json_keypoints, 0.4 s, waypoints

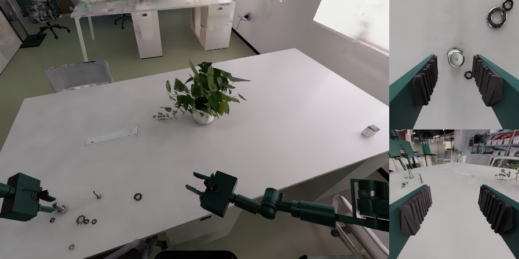R 405 13 141, 47 87 -15, 88 -47 0, 56. L 334 599 76, 11 -23 -97, -91 -42 0, 40. Base. Camera 59 2 853, 66 0 -75, 0 -100 0
{"right": {"points": [349.2, -92.0, 159.0, 371.7, 30.5, 141.0, 438.8, -5.4, 141.0]}, "left": {"points": [320.8, 625.9, 192.6, 306.3, 586.3, 76.3, 360.8, 611.4, 76.5]}, "base": [0.0, 0.0, 0.000]}

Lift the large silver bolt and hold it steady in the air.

{"right": {"points": [349.2, -91.9, 159.1, 371.6, 30.7, 141.1, 438.9, -5.3, 141.2]}, "left": {"points": [321.5, 622.8, 178.8, 324.9, 591.6, 62.6, 343.0, 600.1, 62.5]}}
